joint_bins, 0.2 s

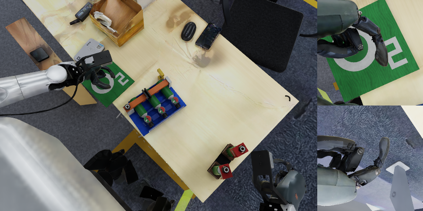R joints -9 2 -8 -115 40 49 25, 407 -280 211, 23 40 -89, 96 -25 13, 51, tips 23 92 131, 2 162 142, -23 94 76, -48 99 82, -69 120 74. L joints 9 45 -19 -93 32 5 20, 326 339 95, 17 -83 -54, -72 -47 50, 51, tips 19 -59 76, 10 -150 142, -18 -102 65, -33 -120 76, -54 -128 64. Camera 180 -41 901, 23 20 -95, 66 -75 0

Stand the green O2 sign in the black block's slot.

128 128 128 128 128 128 128 149 128 128 128 128 128 128 128 128 128 128 128 128 128 128 128 148 117 148 124 164 137 129 82 128 127 129 128 131 127 128 128 128 128 128 128 128 128 128
